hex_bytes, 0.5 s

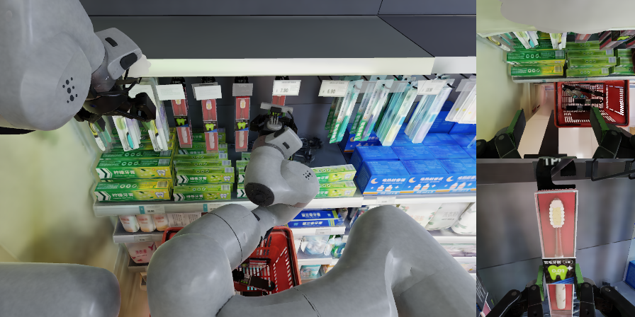R 126 487 732, 21 2 98, 98 2 -21, 40. L -237 356 485, -3 89 46, 100 0 6, 88. Camera 733, 1 68 73, 100 -1 0

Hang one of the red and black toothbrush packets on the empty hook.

7F67FB7FB7E780C80E4CB800800800800800800000
